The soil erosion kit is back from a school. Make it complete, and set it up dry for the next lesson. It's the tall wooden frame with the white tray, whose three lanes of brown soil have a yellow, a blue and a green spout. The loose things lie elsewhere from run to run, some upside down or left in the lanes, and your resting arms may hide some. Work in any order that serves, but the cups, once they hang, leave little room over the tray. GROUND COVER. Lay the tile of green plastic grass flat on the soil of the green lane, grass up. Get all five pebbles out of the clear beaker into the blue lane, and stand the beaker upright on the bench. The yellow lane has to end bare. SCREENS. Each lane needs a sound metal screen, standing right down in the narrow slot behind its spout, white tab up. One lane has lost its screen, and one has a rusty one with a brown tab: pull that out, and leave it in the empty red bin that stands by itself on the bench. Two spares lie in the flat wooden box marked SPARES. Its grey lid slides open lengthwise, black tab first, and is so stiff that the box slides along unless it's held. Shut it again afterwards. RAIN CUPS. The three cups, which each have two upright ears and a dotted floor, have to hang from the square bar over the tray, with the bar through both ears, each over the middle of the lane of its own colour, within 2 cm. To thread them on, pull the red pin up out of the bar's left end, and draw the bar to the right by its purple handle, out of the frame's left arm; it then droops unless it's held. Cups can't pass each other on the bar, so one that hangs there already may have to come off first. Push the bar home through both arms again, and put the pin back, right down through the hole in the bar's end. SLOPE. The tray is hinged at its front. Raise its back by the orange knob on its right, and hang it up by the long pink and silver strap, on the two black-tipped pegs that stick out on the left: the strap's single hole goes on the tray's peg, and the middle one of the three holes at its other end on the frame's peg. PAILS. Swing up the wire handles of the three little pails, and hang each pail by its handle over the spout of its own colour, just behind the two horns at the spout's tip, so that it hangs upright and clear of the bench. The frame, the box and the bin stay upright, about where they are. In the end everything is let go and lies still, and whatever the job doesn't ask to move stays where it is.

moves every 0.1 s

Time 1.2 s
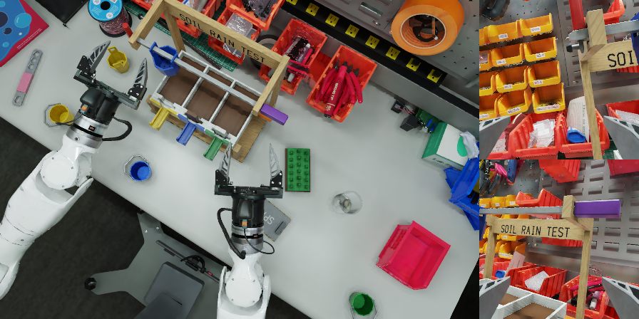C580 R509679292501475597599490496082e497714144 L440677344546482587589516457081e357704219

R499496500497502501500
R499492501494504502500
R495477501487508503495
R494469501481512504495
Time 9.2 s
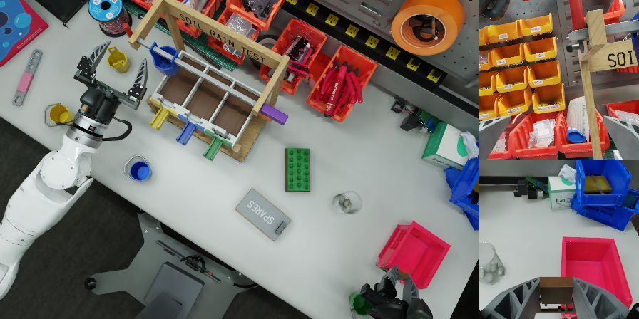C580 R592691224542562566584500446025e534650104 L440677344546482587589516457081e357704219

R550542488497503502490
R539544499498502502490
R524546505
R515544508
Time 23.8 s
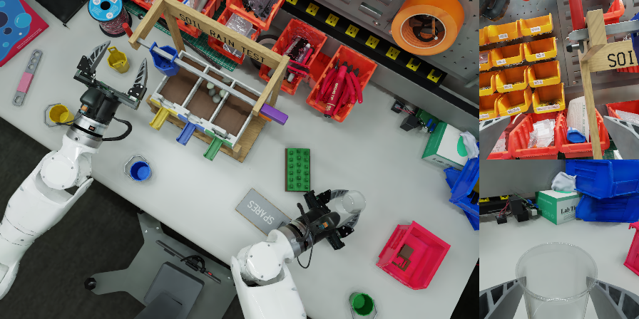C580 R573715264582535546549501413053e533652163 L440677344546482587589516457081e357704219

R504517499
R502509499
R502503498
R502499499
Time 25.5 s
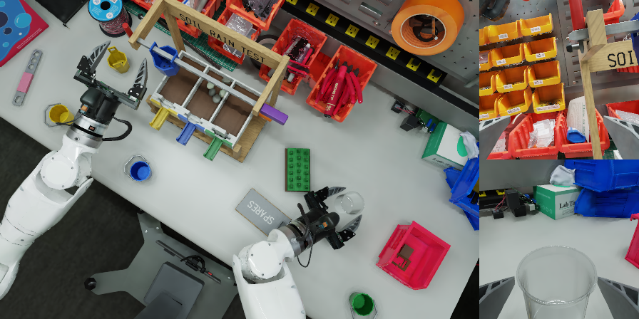C580 R574718263582534546549500413074e532654164 L440677344546482587589516457081e357704219

hold
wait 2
R493497497
R487493493
R471483487500498500500
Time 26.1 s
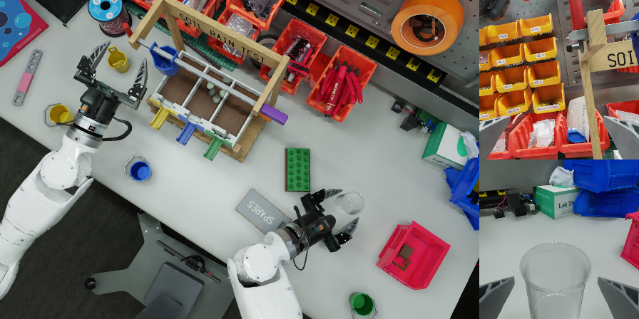C580 R572717262582535545548500412074e532653163 L440677344546482587589516457081e357704219

R460475481499497501500
R462482491497485503500
R471490502495474503500
R480495497494472504500
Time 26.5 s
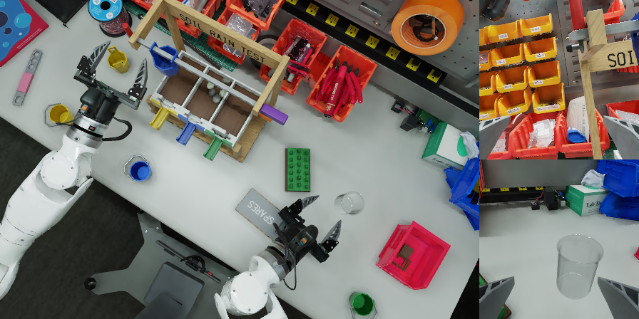C580 R556711259566540563570497429074e537647149 L440677344546482587589516457081e357704219

R480494496494472504500
R482494497494473504500
R482496500494474504500
R486499506495474504500
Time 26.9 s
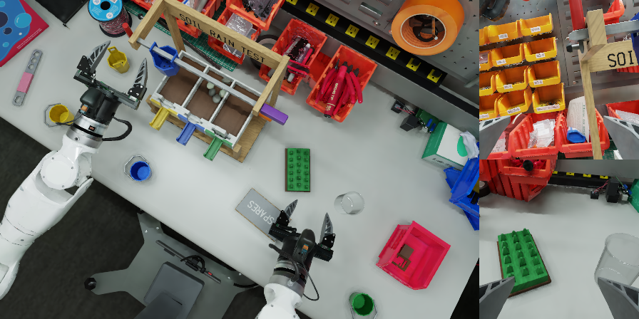C580 R545710260532550580594497465074e539645131 L440677344546482587589516457081e357704219

R490504511495474504500
R498508514495480503500
R501510517496484502500
R499508515497488501500
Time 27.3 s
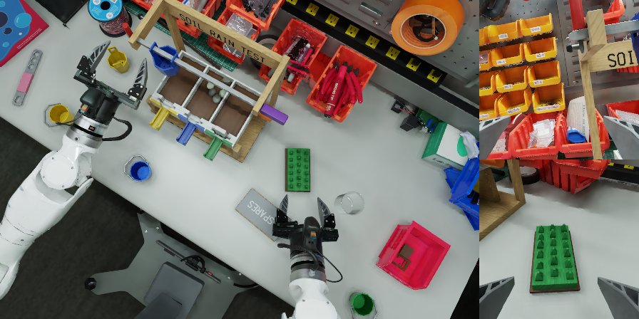C580 R542713266505556583600500494074e539644131 L440677344546482587589516457081e357704219

R501507508498494500500
R500504504
R500502501
hold
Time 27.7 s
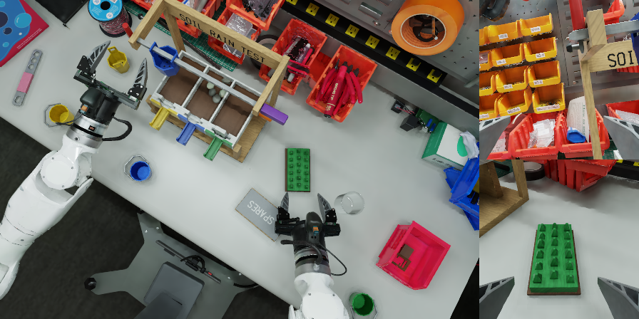C580 R543715267502557582600500498074e539644135 L440677344546482587589516457081e357704219

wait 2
R498508506
R498515513
R498523521
R500527528
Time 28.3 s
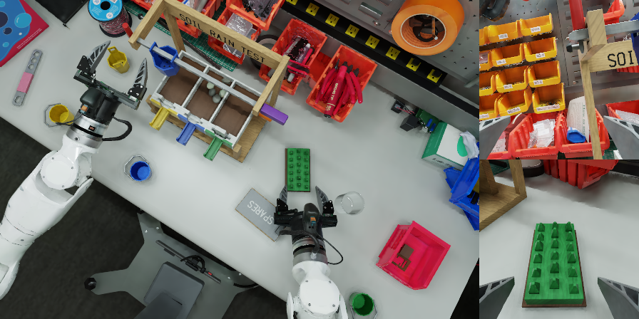C580 R543721274502557582600500498074e539645141 L440677344546482587589516457081e357704219

R499522524
R498514517
R499505509500500501470
R499500503500500501470
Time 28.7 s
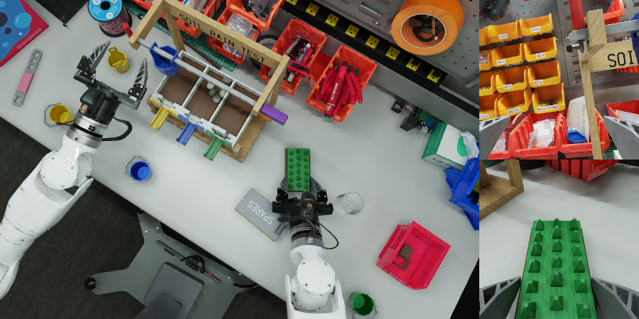C580 R542726279502558582600500498063e537647150 L440677344546482587589516457081e357704219

R500498501500500500482
R499498501500500500488
R499498501500500500488
R500498501500500500488
hold
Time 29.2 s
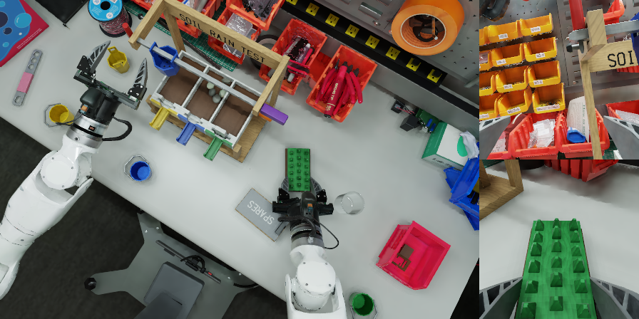C580 R542726279502558582600500498058e537647149 L440677344546482587589516457081e357704219

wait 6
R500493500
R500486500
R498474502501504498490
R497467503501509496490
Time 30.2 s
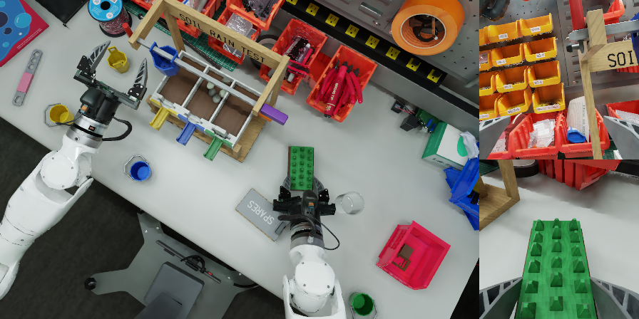C580 R543719280507558581600498493058e537644149 L440677344546482587589516457081e357704219

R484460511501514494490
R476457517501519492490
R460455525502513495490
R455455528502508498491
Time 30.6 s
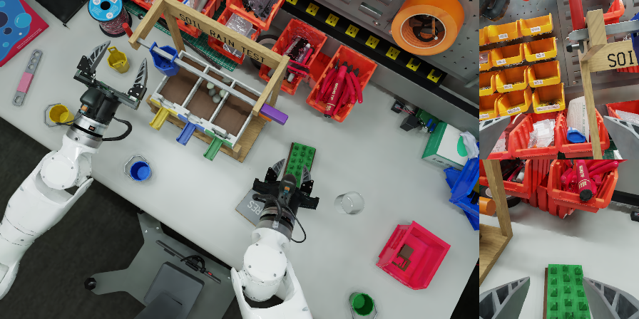C580 R534702286531555577594491469046e534639158 L440677344546482587589516457081e357704219

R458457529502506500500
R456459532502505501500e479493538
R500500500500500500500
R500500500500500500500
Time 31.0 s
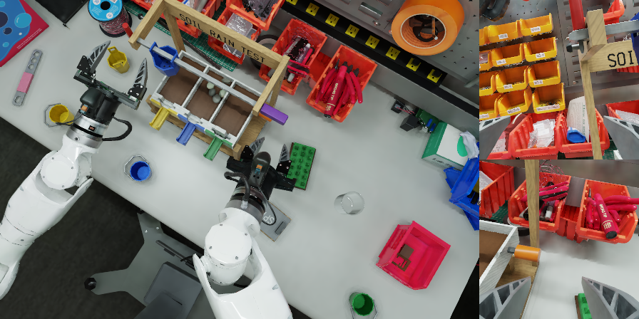C580 R525691293535554577593492464045e529636167 L440677344546482587589516457081e357704219

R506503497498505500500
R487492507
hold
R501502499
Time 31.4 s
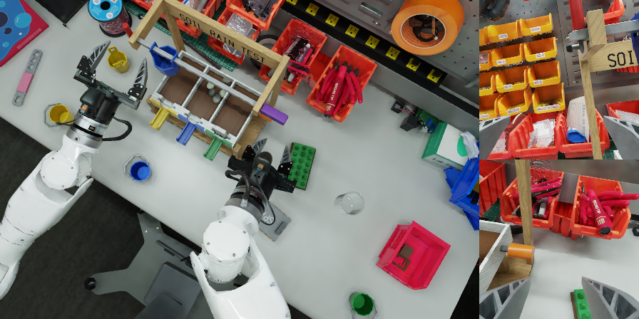C580 R523690294536554576592491463045e529636167 L440677344546482587589516457081e357704219

R502502499
R502502499
R504507494499500501504
R506512490499499501500
R513523479499497502517
R518533470499496504515
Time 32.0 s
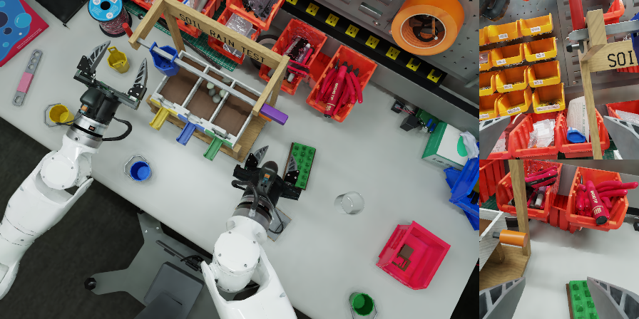C580 R527696288532555577594493466058e532638161 L440677344546482587589516457081e357704219

R524540462499497505522
R523542460499496504515
R520537465499496504509
R517531470498497504500
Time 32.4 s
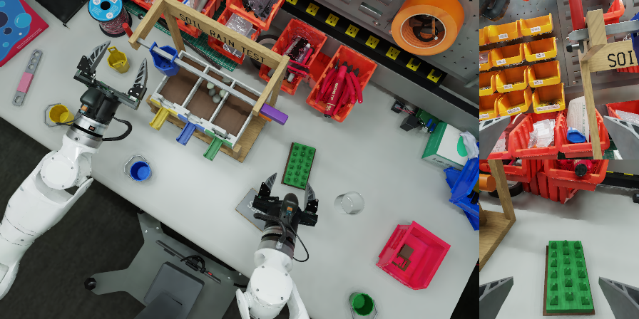C580 R536710275524557579596498472077e538644146 L440677344546482587589516457081e357704219

R511520481
R507514487
R501507495
R500503498
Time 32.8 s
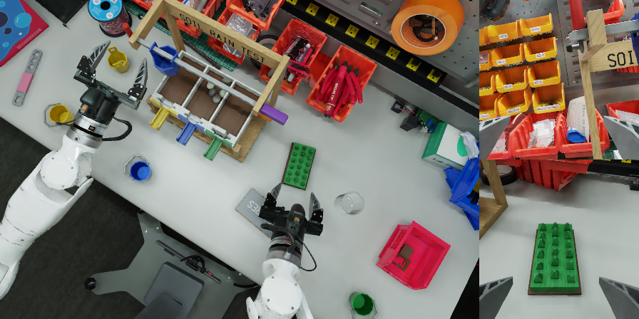C580 R538715270523558578596499472077e539645142 L440677344546482587589516457081e357704219

hold
hold
R501508506
R502515512
R505524520
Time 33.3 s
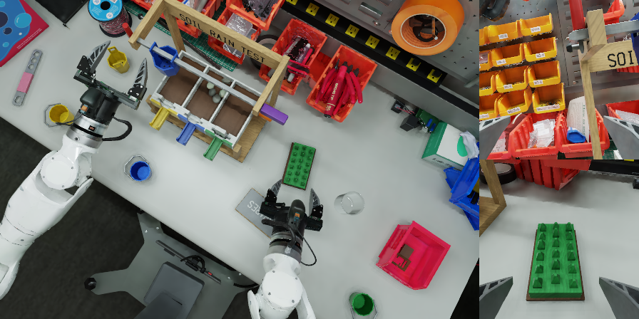C580 R539718274523557579596500472077e538646145 L440677344546482587589516457081e357704219

R508528527500499501500
R507523522
R506515514
R502507508500500500468
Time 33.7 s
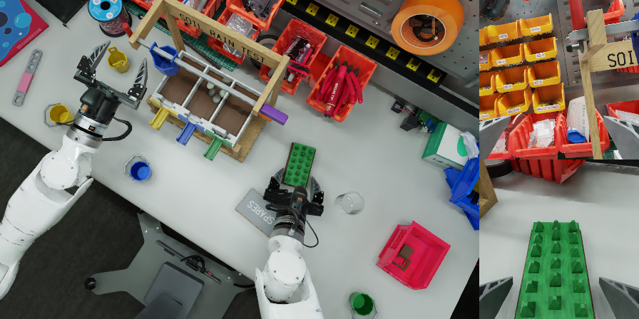C580 R542725282522557579596500473071e536649154 L440677344546482587589516457081e357704219

R500503503500500500468
R499501500500500500480
R499501500500500500488
R499501500500500500488
R500501500500500500488
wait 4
R500493500
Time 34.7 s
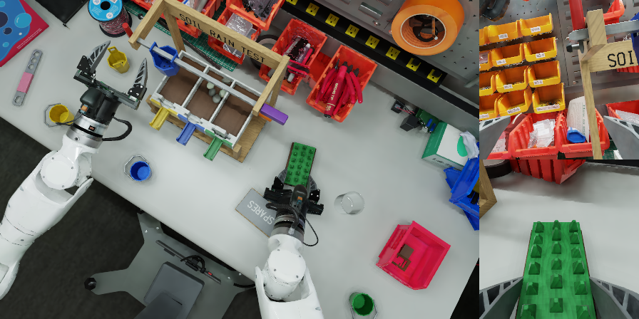C580 R542726282522557579596500473058e536649154 L440677344546482587589516457081e357704219

R500487500
R498470502500501499490
R497456505501503499490
R488442513503505499490
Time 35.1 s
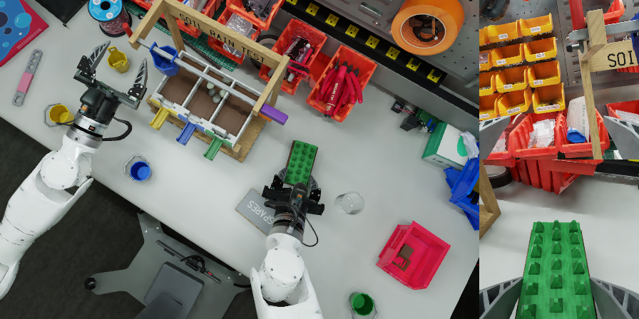C580 R541715282526558577595499469058e536645154 L440677344546482587589516457081e357704219

R482437516502506498490
R470438523502504498490
R466441527503504498490
R461449530503503499490
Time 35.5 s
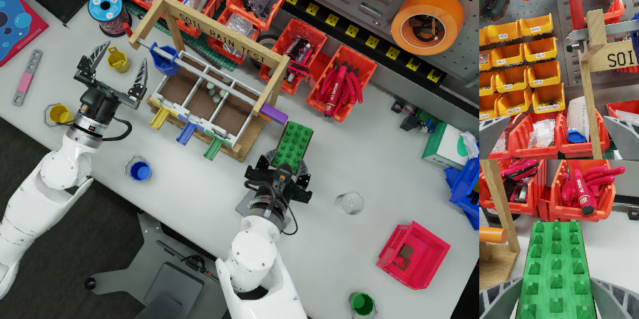C580 R532697289533557575592497462058e532639161 L440677344546482587589516457081e357704219

R458453532502503499490e478490537
R454462534502503500490e472494542
R449469536502503501490
R451487535501504501490
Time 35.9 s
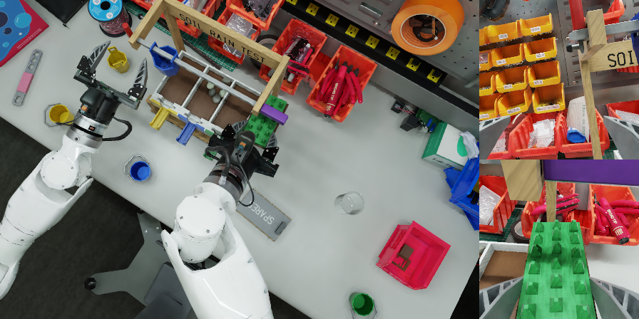C580 R511682303538556574590498456058e519635179 L440677344546482587589516457081e357704219

R452499535501504502490
R465516524500503502490
R478523515500503501490
R492519508
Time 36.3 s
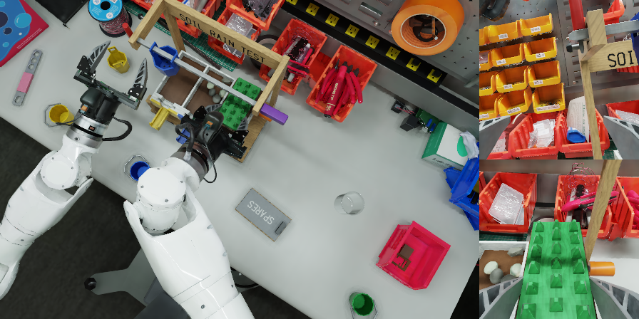C580 R498688312539557572588500452058e507638191 L440677344546482587589516457081e357704219

R495513505
R500504503
hold
R501497501
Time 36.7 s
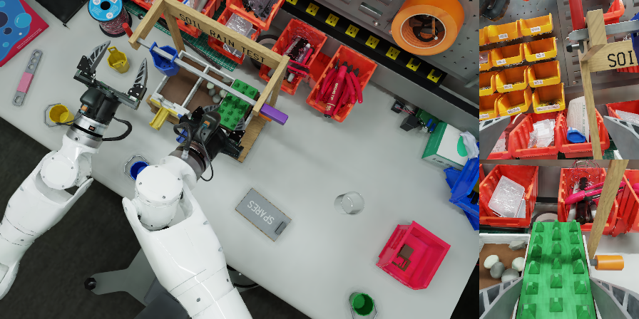C580 R497691312540557572588499452058e505640192 L440677344546482587589516457081e357704219

R501497501
R501498500
R501498500
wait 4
R500503500500501501490
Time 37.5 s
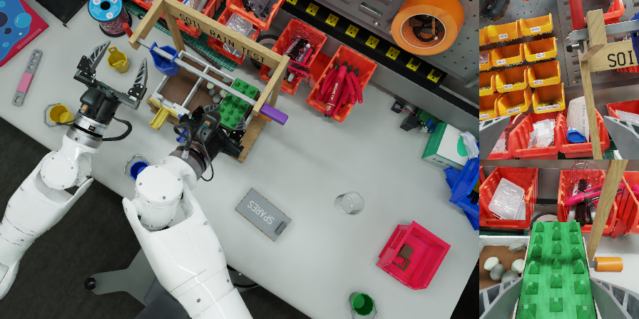C580 R498690313540557572587500451058e505640192 L440677344546482587589516457081e357704219

R501506500
R500506500
R500506500
R500507500499500501490
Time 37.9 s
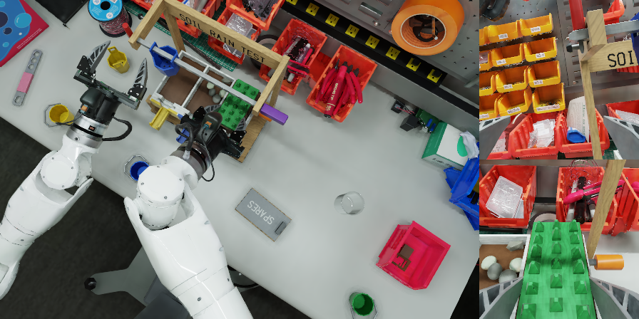C580 R498692313540557572587500451058e505640192 L440677344546482587589516457081e357704219

R499509500
R499509500
R498507500
R500507500
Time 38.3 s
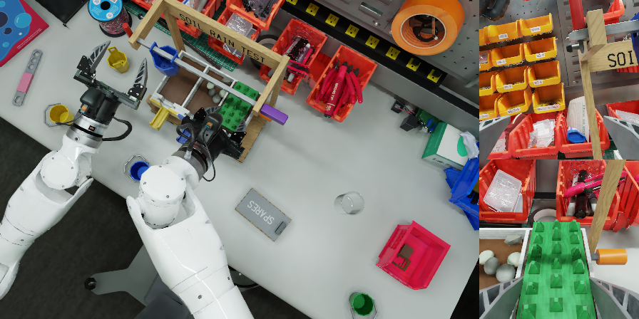C580 R498695313540558571587501451058e505642192 L440677344546482587589516457081e357704219

R500508500
R499508499
R499508499
R499508500
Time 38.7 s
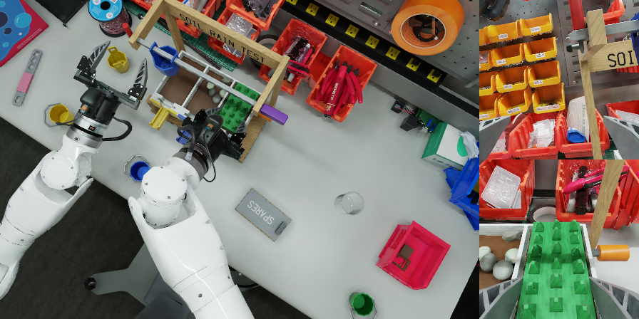C580 R498697313540558571587501451058e505643193 L440677344546482587589516457081e357704219

R499507500
R499505500
R499504499
R500500500
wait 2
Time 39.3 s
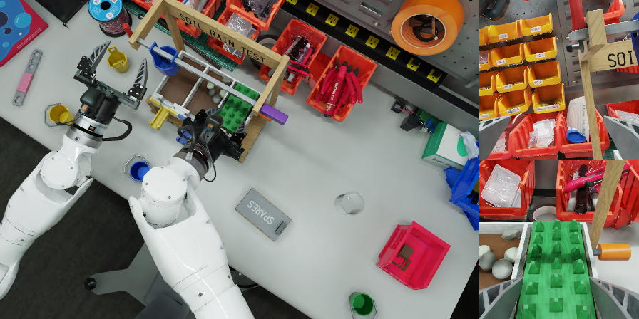C580 R498697313540558571587501451058e505643193 L440677344546482587589516457081e357704219

hold
hold
R500501500500500500514 L505502494499503503500
R500501500500500500506 L509504489498505505500
R498494496 L519506476497511511500
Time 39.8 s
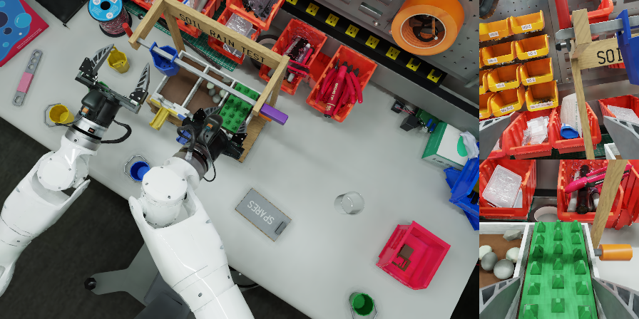C580 R498697313540558571587501451064e506642192 L443678341552487585585520451081e354702219

R497488492 L529510464495517516500
R489475480 L535507454495520518500
R481467469 L538507449494521519500
R490468458498501502490 L540503446495522520500
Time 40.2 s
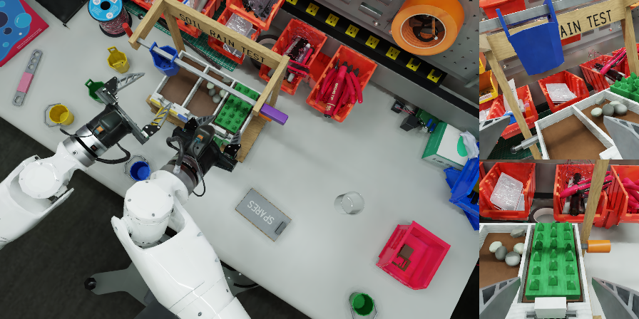C580 R494688302540559570586500450061e510638188 L458683322574512566559533427081e346694223

R504476450495503504490 L540501445495522520500
R520495447495504504487 L540501445495521519500
R526513447496504504492 L540501446495521519500
R529527445495504504490 L539502448495522520500
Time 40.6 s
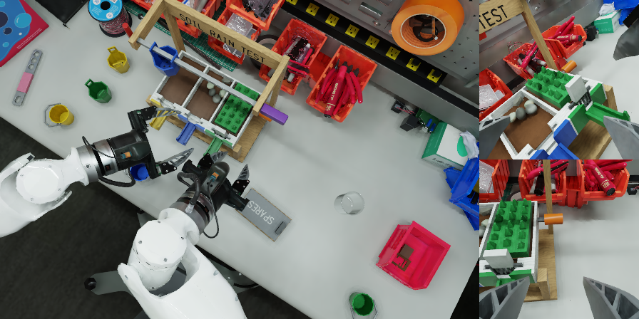C580 R502688281541566563583501445046e522635175 L475687298583541537522537410081e350683233

R529531445495503503493e529499459 L539503451495521520500
R529534446495503503492e525498457 L538507455495521519500
R530532447495503502495 L538510457494522519500
R529532447495503502500 L534517464494521520500
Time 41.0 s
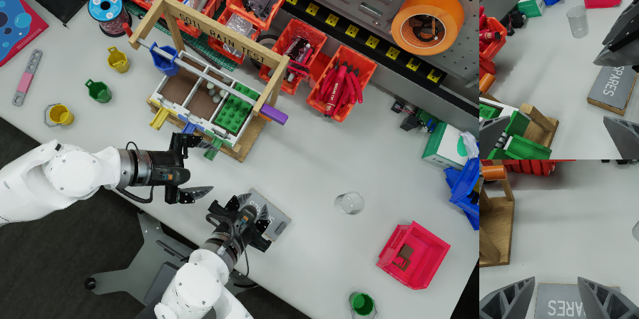C580 R514700260541572557581500441038e533636159 L490692278574567505481528406081e367670245

R527531449496503503500 L532520469495521520500
R522527456496503503500 L528528477495520520500
R518522463496502503500 L525532484495519520500
R511514475497501502500 L518533492495516517500
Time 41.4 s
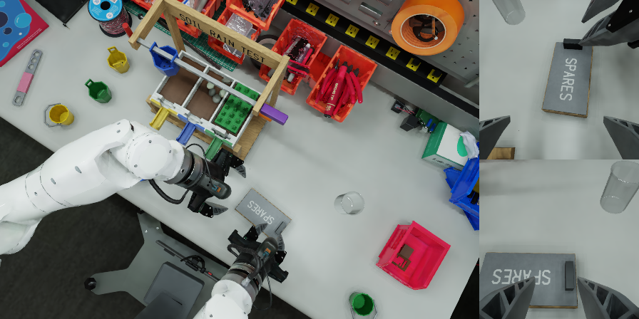C580 R523709244540576552579500438037e538640144 L501704267551584479447510416081e394656247

R508509483e502497486 L514529498496512514500
R502505492e500494494 L508521503498507510500e551482481
R501501497 L506513502499504506500e538486483
L500506506501501504500
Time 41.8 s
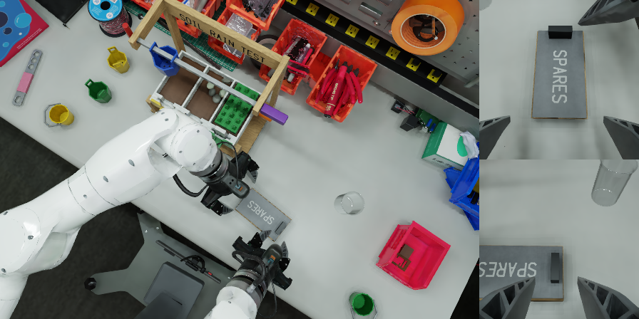C580 R525711241540576551578500438037e538639141 L505711267537588471438500422081e413650241

L499502502
R498501499
R498501499
hold
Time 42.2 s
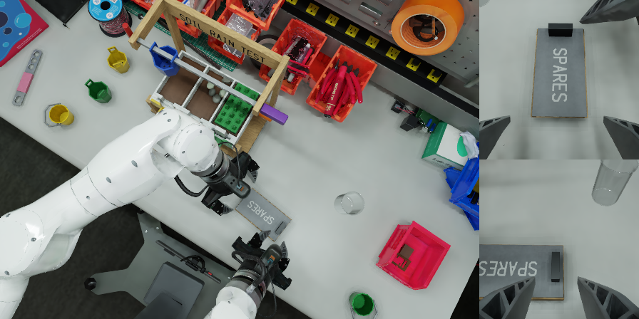C580 R525711241540576551579500438037e538639141 L504711267536588471438500422081e414650241

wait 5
R503507504 L502506499
R506514508500501500500 L503513497
R509518509 L505521494
R508518510 L506525491
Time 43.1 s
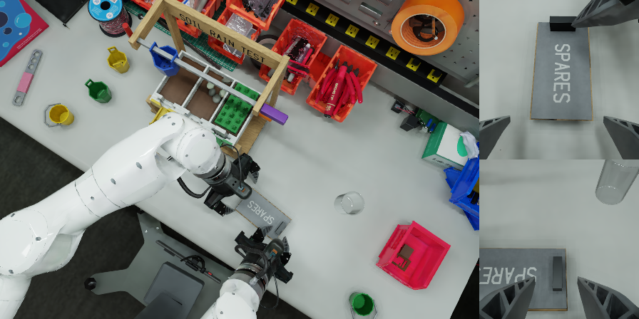C580 R527716244540576551578500438037e538640143 L506717267537588472438501421081e415652240

R509517509 L506523491
R509517509 L505519492
R508514508 L506516493
R507512506 L506516494
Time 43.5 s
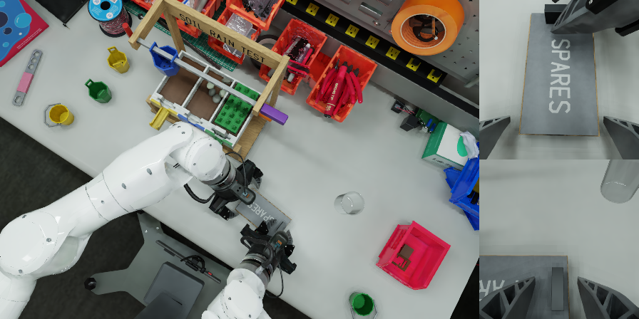C580 R530722248540576551578500438037e538642146 L508724264537588471438500422081e416656239

R504507503500501500462 L506514494
R502503500499501500462 L504511495
R501501500499500500477 L502506496499500500479e502498499
R501500500500500500491 L501503498499500500479e500496500
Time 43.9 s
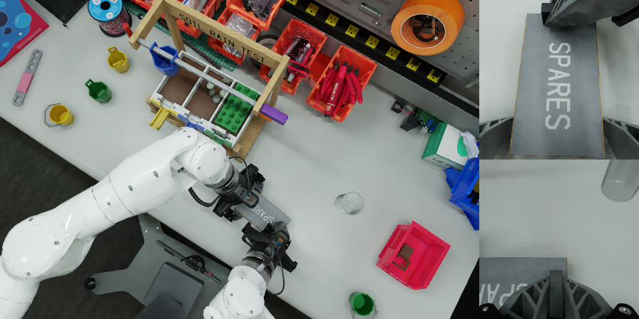C580 R530723248540577550578500437010e538642147 L510727262538588470438500421073e417657238

R501500500500500500491 L498502502501501501488
R501501500500500500491 L498502501501500501488
L498502500501500501488
L498502500
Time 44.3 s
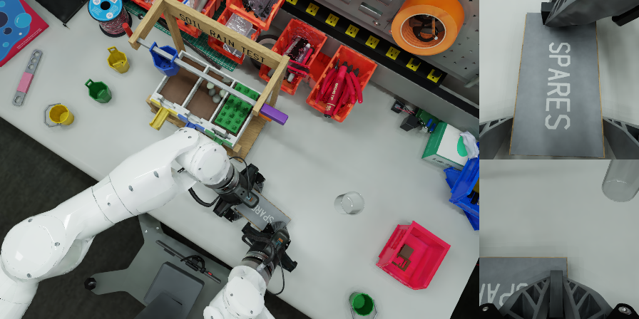C580 R530723248540577550578500437010e538642147 L510727262537588471438500421073e418656238

L499502500
L499502500
L499502500
L499502500
L499502500
L499502500
L499502500
R506500495 L499502500
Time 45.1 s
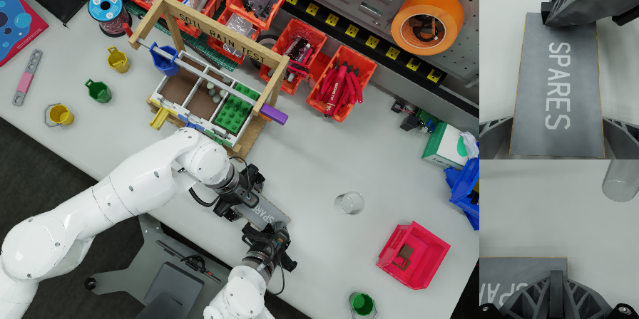C580 R530723248540577550578500437010e538643146 L510727262537588471438500421073e418656238

R511500491 L499502500
R520500484 L499502500
R525500480 L499502500
R528500477 L499502500
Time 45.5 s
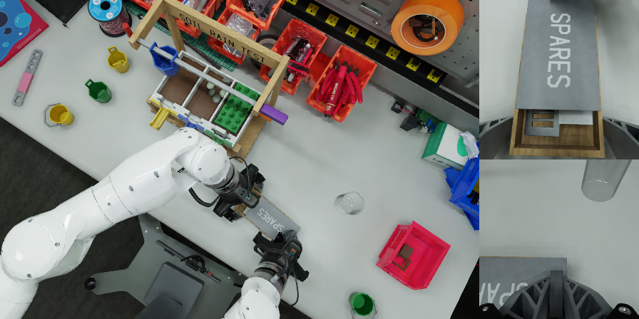C580 R538723242540577550578500438010e539643137 L510727262537588471438500421073e418656238

R529500477 L499502500
R529500477 L499502500
R529500477 L499502500
R526500478 L499502500
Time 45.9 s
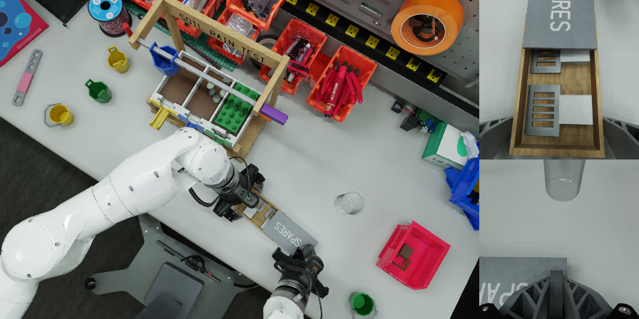C580 R549723233540577550578500438010e539645124 L510727262537588471438500421073e418656238

R524500480 L499502500
R519500485 L499502500
R514500488 L499502500
R508500494 L499502500
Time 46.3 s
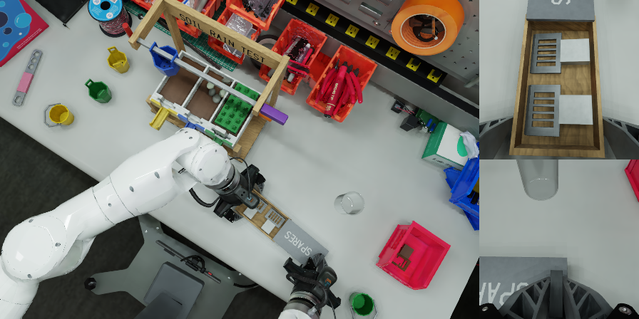C580 R554723229539577551579501438010e538647117 L510727262537588471438500422073e418656238

R507500496 L498502502
R506500497 L497502503
R506500497 L497502503
R506500497 L497502503
R506500497 L497502503
R506500497 L497502503
R506500497 L497502503
R505500498500501499520 L497502502500500500514
